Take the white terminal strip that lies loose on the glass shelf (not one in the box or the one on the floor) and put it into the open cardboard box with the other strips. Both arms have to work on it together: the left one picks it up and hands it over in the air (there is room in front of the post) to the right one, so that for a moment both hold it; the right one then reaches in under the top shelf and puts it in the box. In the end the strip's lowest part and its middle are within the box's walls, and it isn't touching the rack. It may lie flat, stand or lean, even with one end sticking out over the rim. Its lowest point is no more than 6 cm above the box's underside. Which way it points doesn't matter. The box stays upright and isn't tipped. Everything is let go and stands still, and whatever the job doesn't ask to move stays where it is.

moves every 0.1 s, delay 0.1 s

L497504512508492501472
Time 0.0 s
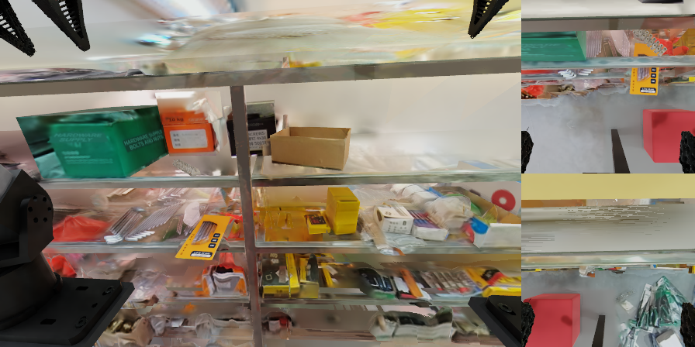C522 R599482351501586551600501496094 L419482343506586550600496494095

L495507523516484502472
L499518528523477502485
L501520530529473502500
L507526531534470500500
L510528533537468498500
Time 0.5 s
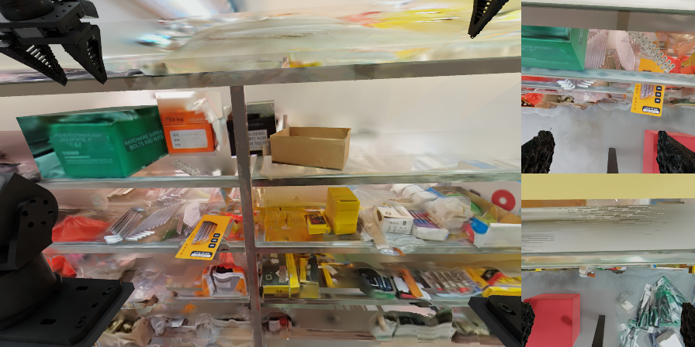C522 R599482351501586551600501496094 L424496347498580560600499505067

L517531535539469495500
L521530537540469492500
L525529537538471491500
L529528537537473490500
L530529535530476493500
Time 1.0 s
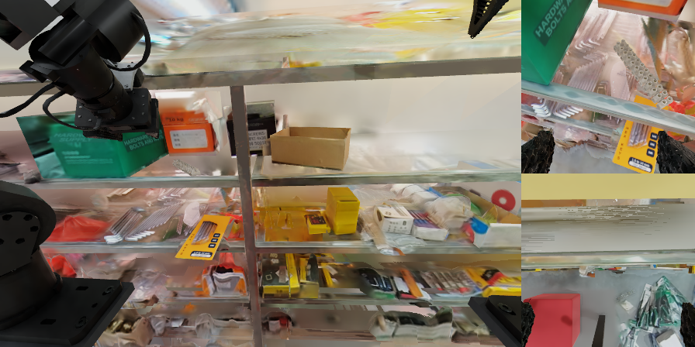C522 R599482351501586551600501496094 L438521354484559579597496522067

L531530532525479495500
L527519530521483497500
L524514526517486498500
L520505523513489500500
L521500521509492501500
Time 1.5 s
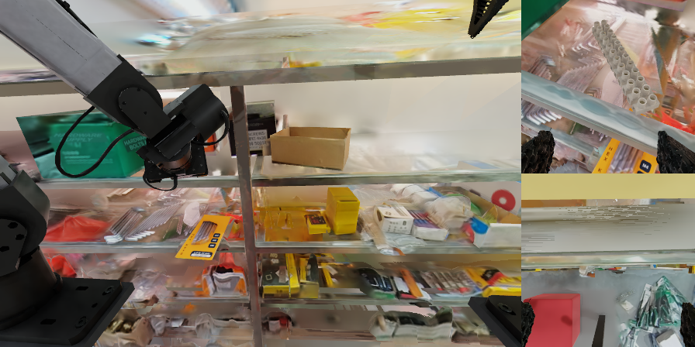C522 R599482351501586551600501496094 L450542363468548582593500536067

L515491517509494499500
L507488511508496499500
L500488506507496500500
L499489504506497501500
L499490504505497501500
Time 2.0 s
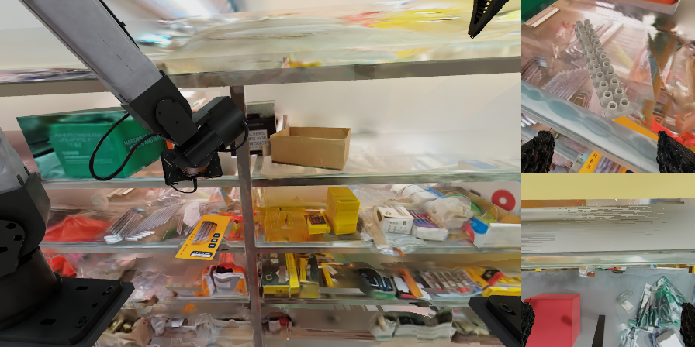C522 R599482351501586551600501496094 L455543366466545582592498539067

L499490504505497501500
L500492503504498501500
L501494502503498501500
L501497501
hold
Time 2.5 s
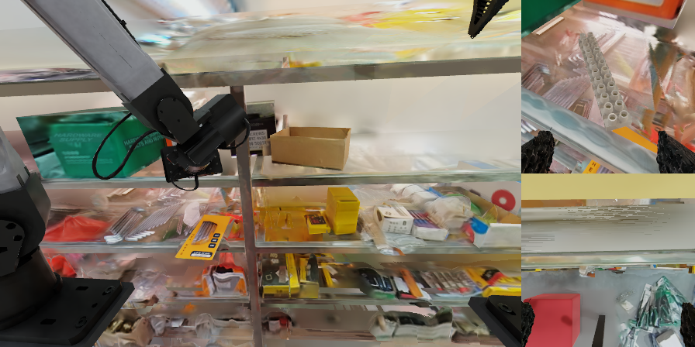C522 R599482351501586551600501496094 L455541367464541584591496541067

L498501499
L498502499
L498502499
L499502499
L499502499
L499502499
L499502499
L499502499
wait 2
L501503512499503499500
L503505525498506497500
L498510534497506496500
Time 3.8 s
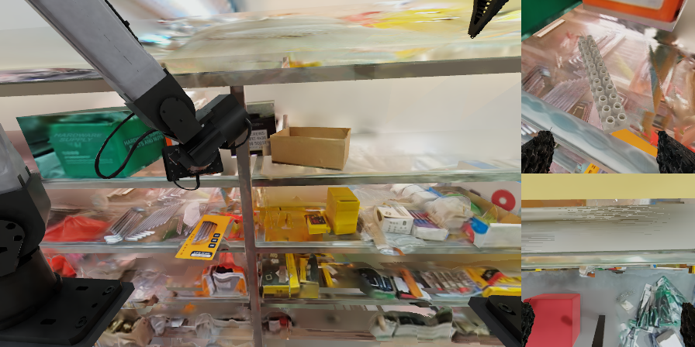C522 R599482351501586551600501496094 L454541369463541583591497542067

L494514537497505495500
L495514532497505495500
L496513527498505495500
L498509523499504495500
L497506521500502495500
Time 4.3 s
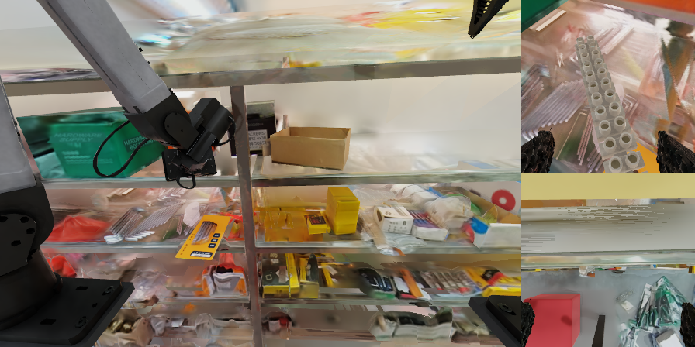C522 R599482351501586551600501496094 L448547379462547580590500543067

L501502516501502496500
L505502511500503496500
L507502507500504497500
L507502506500504497500
L506502505500504497500
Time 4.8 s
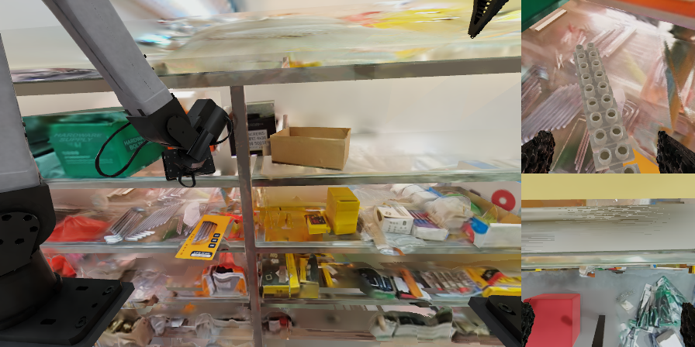C522 R599482351501586551600501496094 L446547382461547579589499545067

L506502505500504497500
L505502504500504497500
L504502503500503498500
L502501501
hold
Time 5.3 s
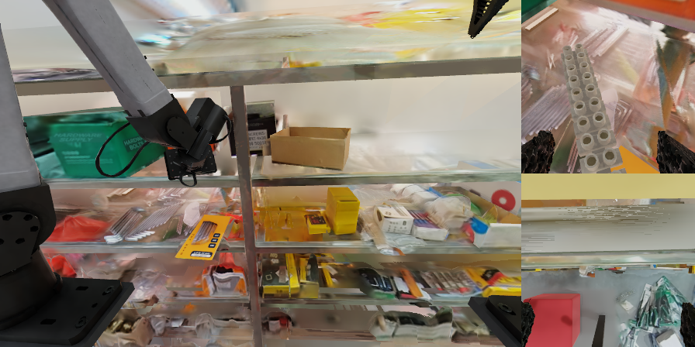C522 R599482351501586551600501496094 L447548384465548581591497542067

hold
L498501498
L498501498
L498501498
L498501498
L498501498
L498501498
L498501498
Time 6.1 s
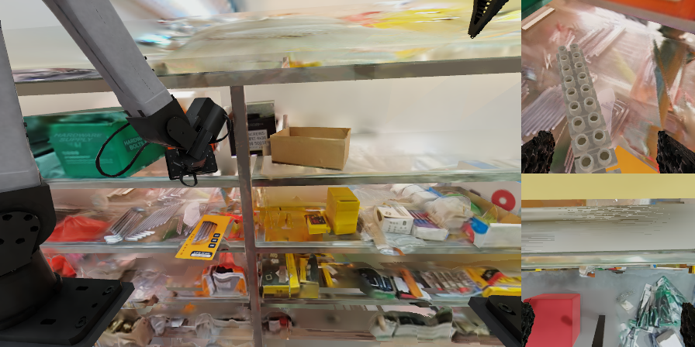C522 R599482351501586551600501496094 L448548384466548581591496541067

L498501498
L498501498
L498501498
L498501498
L498501498
L498501498
L498501498
L498501498499499501460
L499501498499499501460
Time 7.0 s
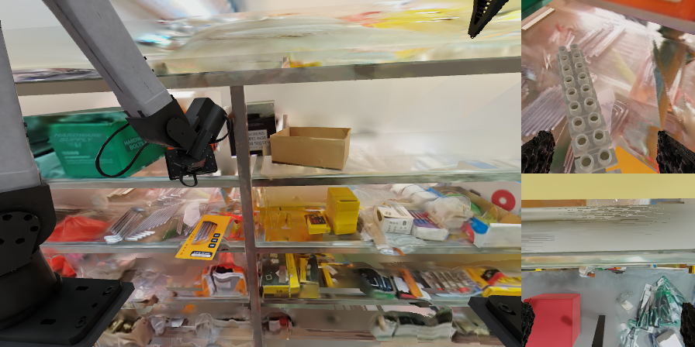C522 R599482351501586551600501496094 L448548384465547581591496541057

L501501499499500500460
L502501500499501499473
L503501500499501499480
L503501500499501499481
L503501501500501499481
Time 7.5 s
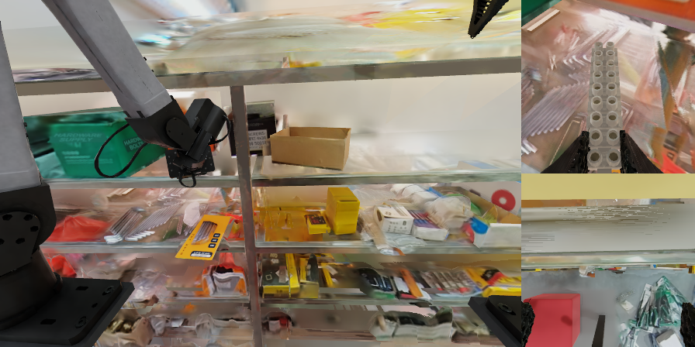C522 R599482351501586551600501496094 L447548384464547581591497542021

L503500501
L503500501
L503500501
L502500501
hold
R486500500506491502466 L508491495502506501490
R473499501512482503466 L515482489504511502490
R457500494517472505482 L521477478504524503490
R447496490522467505500 L525472474504535503490
R442496487524464506500 L521473472504539502490
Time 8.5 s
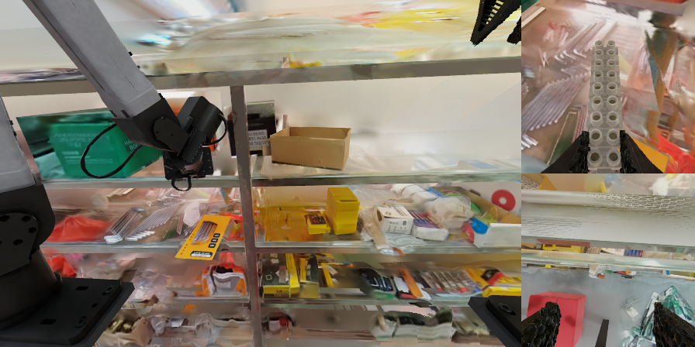C522 R592485348491583555599505509061 L449547377475550583596500529021

R441497487524464507500 L521474473504540500490
R442498490524465508500 L520476469504539499490
R442498491524465509500 L516478465503536499490
R442496492524466511500 L515479461502534500490
R442493493525467512500 L514482458501531500490
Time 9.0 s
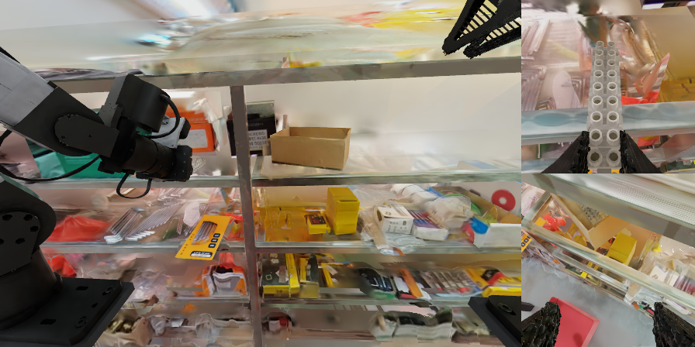C522 R572490341460567563588508547061 L454541362516550585599496483021

R442491494525467514500 L516481457502531500490
R443489495526467515500 L519481456503531499490
R444487496525468517500 L526473457508535495490
R445486497525469519500 L534462458512539491490
R448486497522470520500 L538451466517540488490
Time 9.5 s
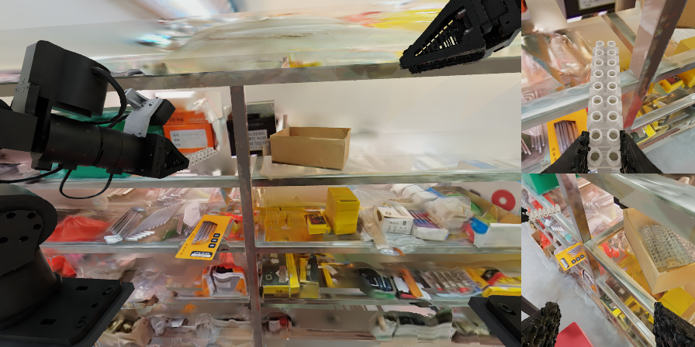C522 R552494338428544554562506578061 L460531346551542575585490448021

R451486496520472521500 L540442471522540486490
R459484497517476520500 L539436478526539484490
R466484498515480518500 L538429483530538483490
R470483499513482517500 L537430489532537483490
R471485498513482516500 L535433491533536483490
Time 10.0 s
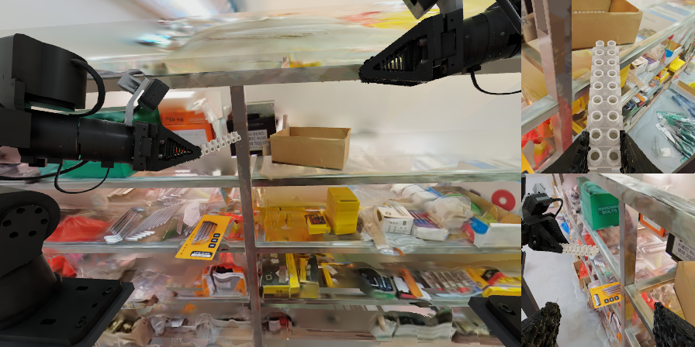C522 R536495337408519535536503593061 L471523337583528549554483418021

R472486496512483515500 L534438493532535482490
R474486495512484514500 L532443494532533482490
R476486494511486513500 L529449495529529483490
R477485492512486513500 L525452496527525484490
R477487493511487513500 L524454496525523484490
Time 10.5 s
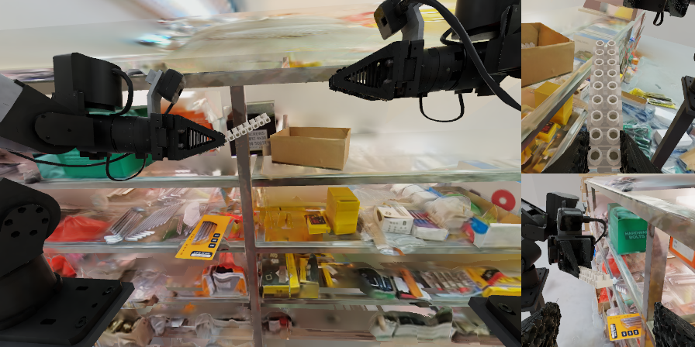C522 R526497339402503519519502598061 L483519337598512516518480404021

R477490494510488512500 L523454499524521485490
R473495496507490511500 L519461501520517487490
R469499498505492509500 L515467502518512489490
R467502499502495506500 L509473502516507492490
R467501505500500503500 L506478503514503494490
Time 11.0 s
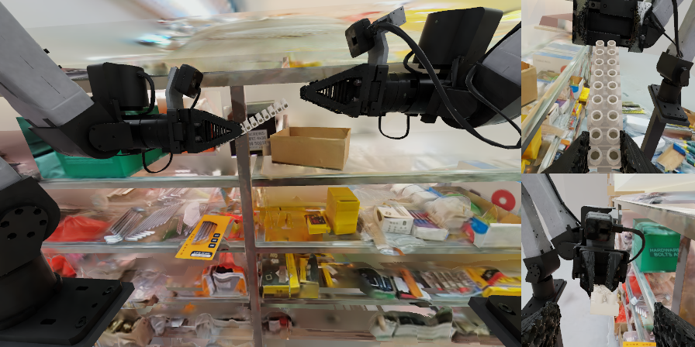C522 R514502338400494504504502600061 L490515337600501495495483402021

R469492505502501503500 L504479503513501495490
R471488504503500503500 L503481503512500495490
R481491505502501502500 L503481504512500495490
R490494506502502501500 L503481504512500495490
R496495507502503501500 L503481504512500495490
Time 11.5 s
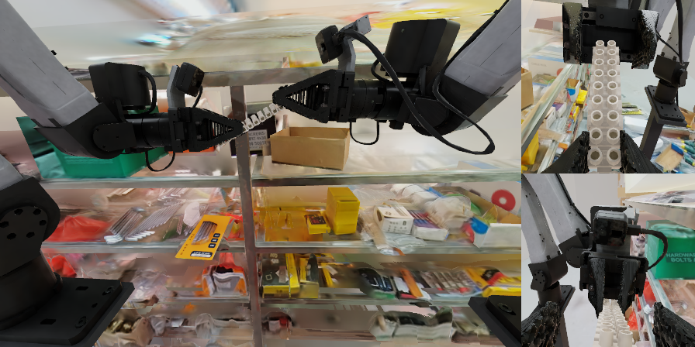C522 R504502336400492499499503600061 L491515337600500493493484401021

R496496506502503501500 L503482504512500495490
R496496506 L503484504511500496490
R496496505 L502488502508500497490
R497497504 L501492501506500498490
R498499503 L500496501504499499490
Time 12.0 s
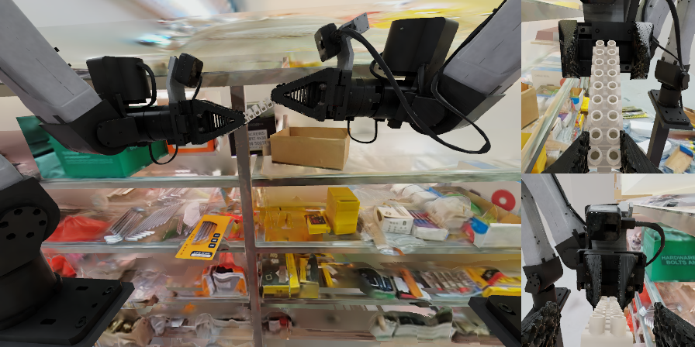C522 R504501338400491501501501600061 L492511338600498492492492401021

R499501502 L500498501
hold
hold
hold
hold
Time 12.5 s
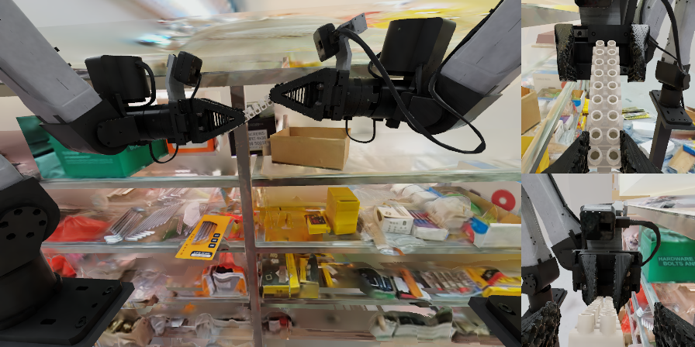C522 R503501338400491502502501600061 L492510338600497492492494400021

R500500499500499500460
R500500499500499500460
R500500499500499500460
R500500500500500500478
R500500500500500500480
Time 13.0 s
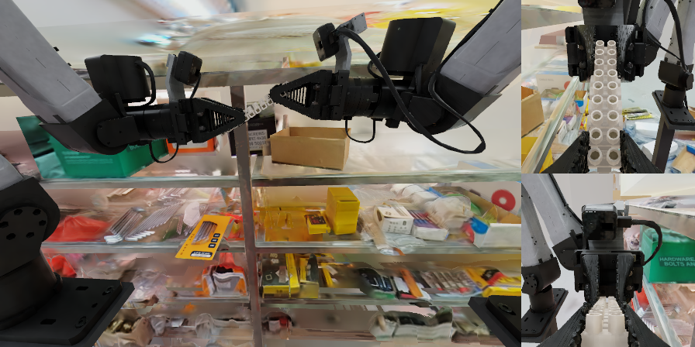C522 R503501338400491502502500600021 L492510338600497493493495400021

R500500500500500500481
R500500500500500500481
hold
hold
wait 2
L500500499499501500540
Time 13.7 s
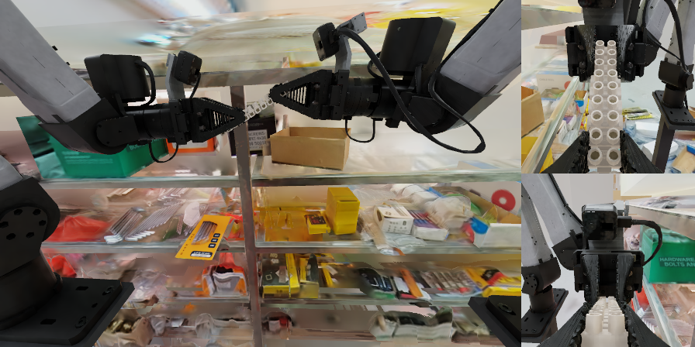C522 R503501338400491502502500600020 L492510338600497494493495400021

L500500499499501500540
R517505505499510498490 L493506498496499503531
R534508510499519497490 L486513498492498506500
R551509516500531497490 L478515498491494508500
R561507522502538498490 L473519499489491510500
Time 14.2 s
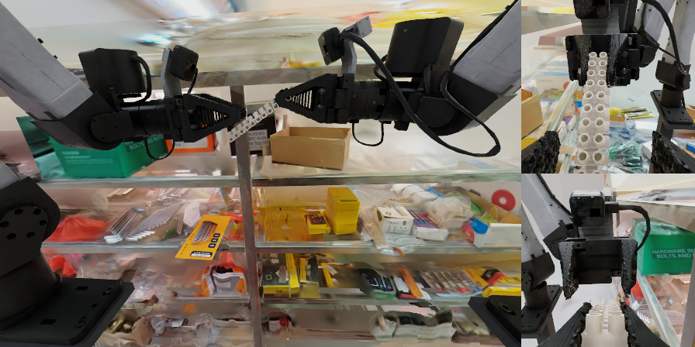C522 R508503339401493511511502599020 L490508337600498494494497400060

R557504529503542500490 L474521497488490511500
R552505533503543500490 L476523496487489511500
R546503535503544501490 L478522496487489510500
R545501536504544502490 L478518498488488510500
R541498534505543503490 L480513500491487509500
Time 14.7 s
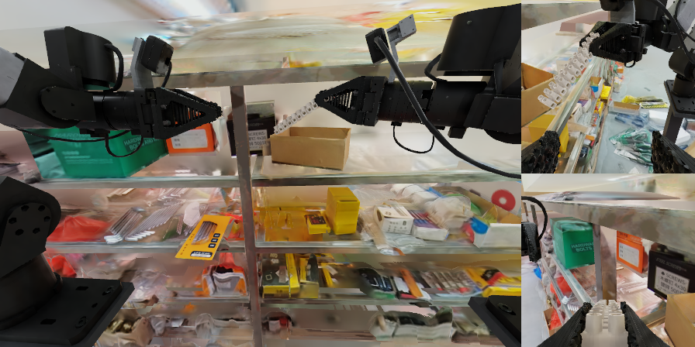C522 R526504349418493556556499583020 L481508336600506507507496400060

R537496530506540503490 L482509502493487508500
R535492528507539504490 L485508504494488507500
R536491528508539505490 L487506506495489506500
R536489528508540506490 L491506507496492504500
R536485528509542506490 L494505507497494503500
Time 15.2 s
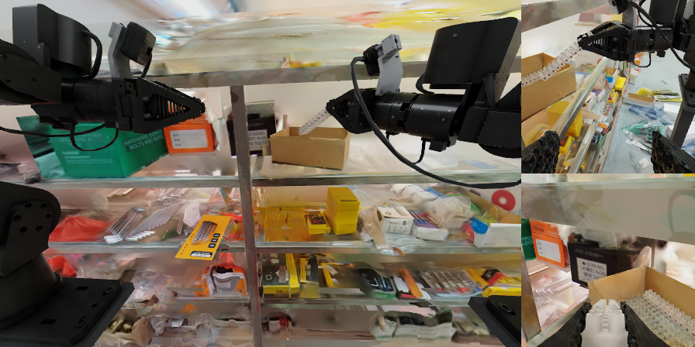C522 R535509360450495587587497550020 L475506334598512517518497402060

R534481527510541507490 L496507508496495502500
R532483526510541508490 L496506508496496502500
R525497519507535507490 L496506508496496502500
R517509512504529506490 L496506507497496502500
R510515507500520505490 L496506507497496501500
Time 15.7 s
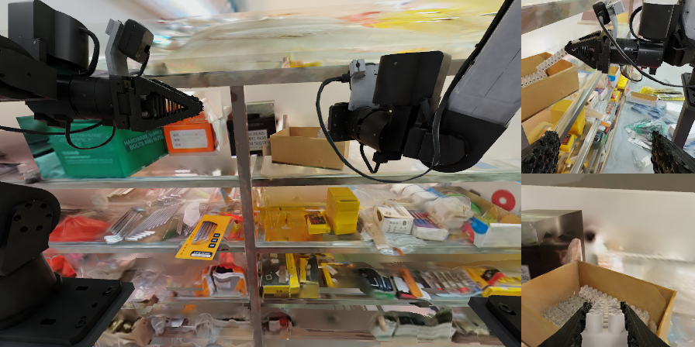C522 R541515371492495600599494508020 L475505334598513518519498402060

R506516506498513504490 L496506507497496501500
R504507506499508505490 L497506506497496501500
R501505507499505506490 L499505504497498501500
R500503504499503505490 L499505502497499501500
R500501502500501504490 L500504501
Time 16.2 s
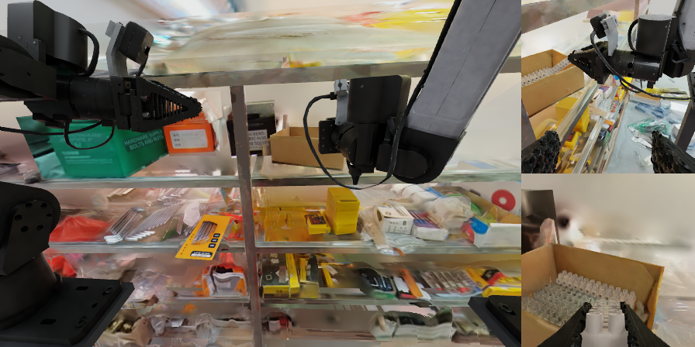C522 R541521374506499600600493494020 L474506336597514521522497402060

R501500500500501504490
R501500499500500504490
R501499499500500503490
R501498499501500503490
R501497499501500503490
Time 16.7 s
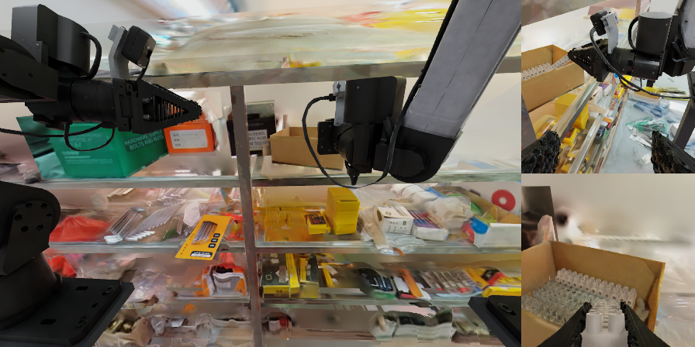C522 R541522374507500600600494493020 L474507336597515521522495403060

R501497499
R501497499
R501497499
R501497499
R501497499
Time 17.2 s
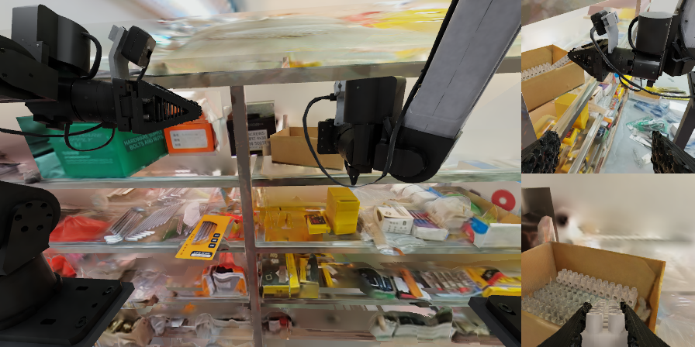C522 R541522374507500600600496493020 L474507336597515521522495403060

R501497499
R501498499
R501498499
R501498499
R501498499
R501498499
R501498499
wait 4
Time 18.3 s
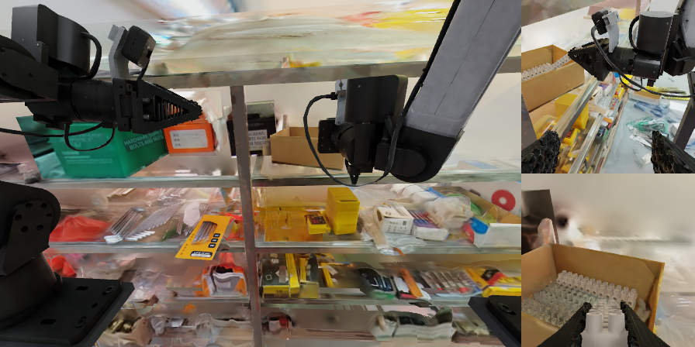C522 R542522374507500600600497493020 L474507336597515521522495403060

hold
R500500500500500500531
R500500500500500500531
R500501500500500500525
R500502501
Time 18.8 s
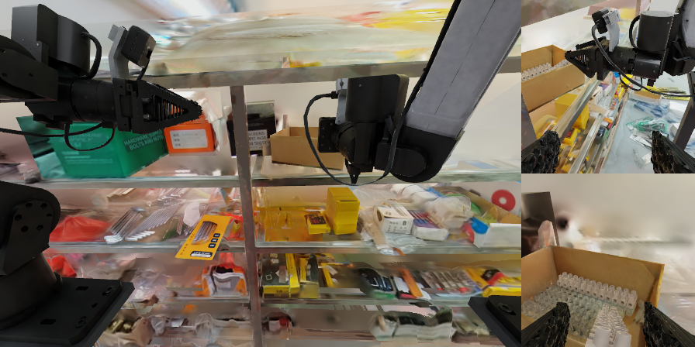C522 R542521374507499600600497493049 L474507336597515521522495403060

R500503501
R500503500
R501505493497501497500
R502507486494502495500
R500503475491500494500
R499500468489498494500
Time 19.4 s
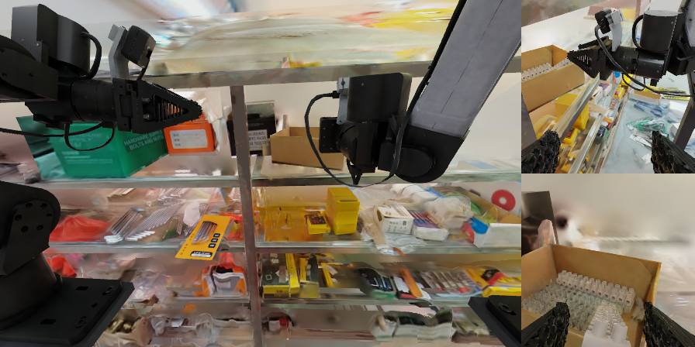C522 R542521371507500600600496493050 L474507336597515521522495403060

R499497469489497496500
R499500473489496496500
R499502481491497497500
R499502485494497498500
R499508491494499497500
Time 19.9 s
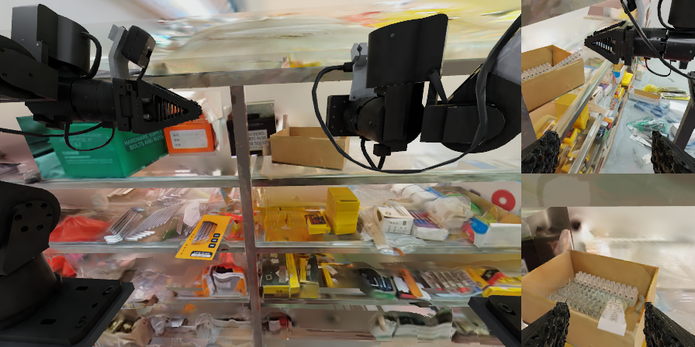C522 R540511361501503600600500500050 L474507336597515521522495403060

R500511495495500496500
R500513498495500496500
R500511499496500496500
R500510499496500497500
R500509499497500497500
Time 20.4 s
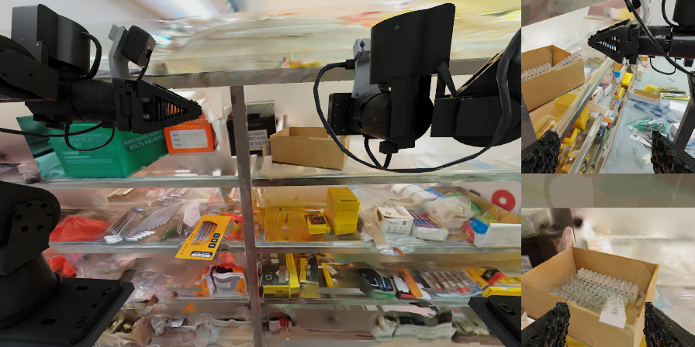C522 R540512359500505600600499500050 L474507336597515521522495403060

R500508499497500498500
R500505499
R500504500
hold
hold
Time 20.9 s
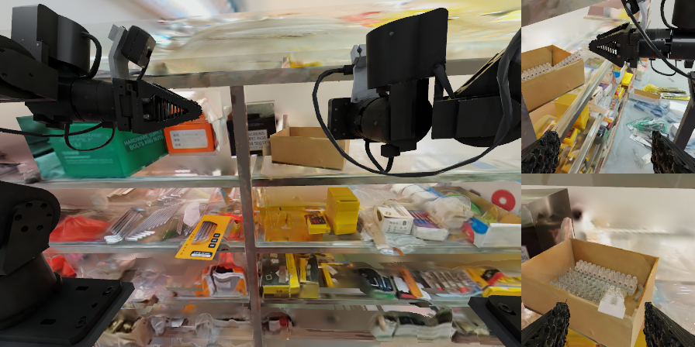C522 R540514359500508600600497500050 L474507336597515521522495403060

hold
hold
hold
hold
hold
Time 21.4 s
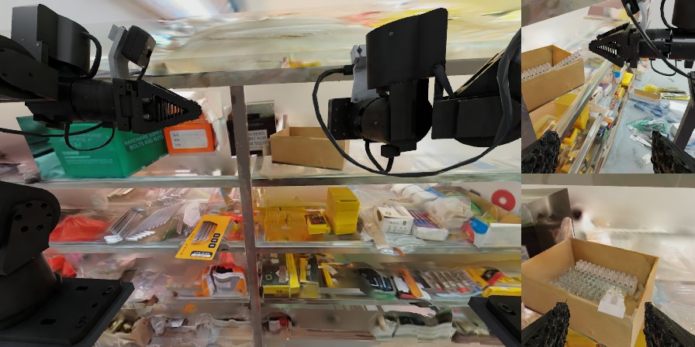C522 R540514359500508600600497500050 L474507336597515521522495403060

hold
hold
hold
hold
hold
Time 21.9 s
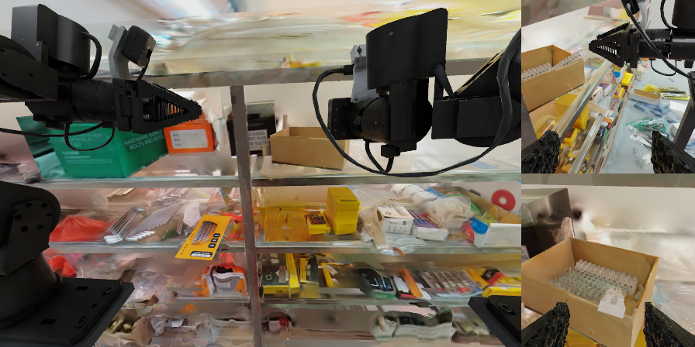C522 R540514359500508600600497500050 L474507336597515521522495403060

hold
hold
hold
hold
hold
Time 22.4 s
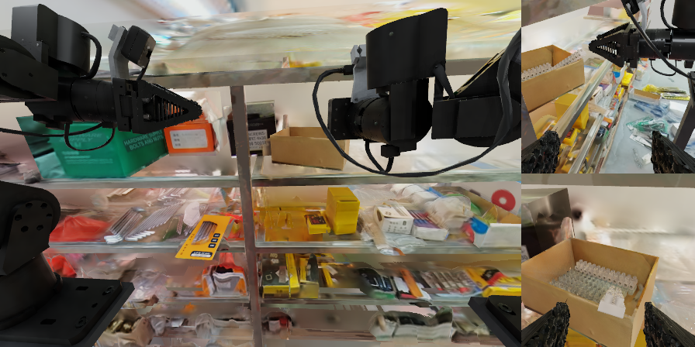C522 R540514359500508600600497500050 L474507336597515521522495403060

done
